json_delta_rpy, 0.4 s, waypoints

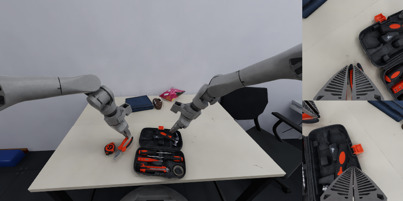R 425 -112 43, 19 38 -91, 90 -44 0, 0. L 382 156 51, 25 -17 -95, -58 -81 -1, 12. Base. Camera -118 27 615, 85 -1 -53, -2 -100 0

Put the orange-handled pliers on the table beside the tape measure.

{"left": {"position": {"x": 0.0, "y": 0.0, "z": -13.3}, "grip": 0.00}, "base": {"forward": -0.1, "left": 0.1, "turn_left": 0.0}}
